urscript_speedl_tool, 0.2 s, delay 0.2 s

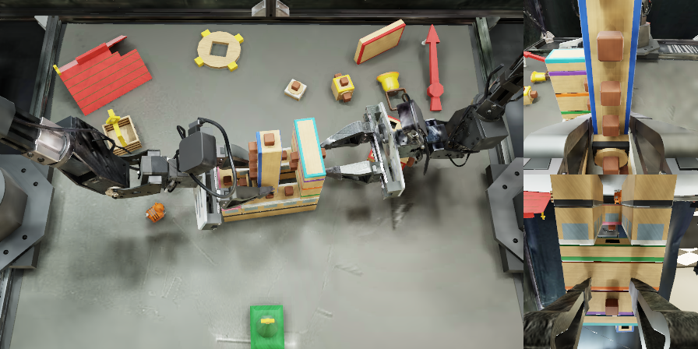R 101 738 333, -99 -1 -14, 14 1 -99, 35. L 5 722 295, 96 26 11, 11 2 -99, 31. Camera 839, 0 92 38, 100 0 0

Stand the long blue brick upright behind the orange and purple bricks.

speedl(in_tool([0.000, 0.000, 0.000, 0.00, 0.00, 0.00]), a=5) # right
rq_move(97) # right
speedl(in_tool([-0.001, -0.007, 0.005, 0.00, 0.00, 0.00]), a=5) # left
rq_move(255) # left
